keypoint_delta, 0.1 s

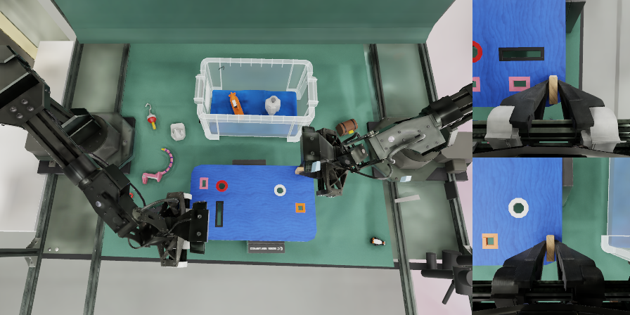R 155 707 189, -50 87 0, 2 1 100, 10. L -96 708 41, 50 87 -1, -1 0 -100, 10. Camera 873, -1 95 30, 100 1 0

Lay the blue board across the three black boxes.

R499501502499500509499500489 L501500501500501511500501491
